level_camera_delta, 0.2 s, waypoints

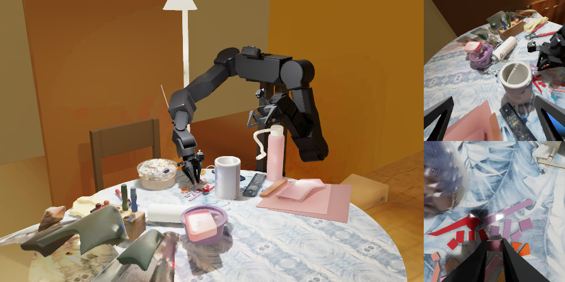R -68 765 1608, 25 87 -42, -84 -2 -54, 19. L 187 527 1645, -62 39 -68, -61 31 73, 99. Camera 811, 0 34 94, 100 0 0

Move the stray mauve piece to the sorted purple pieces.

R488506482500534499494
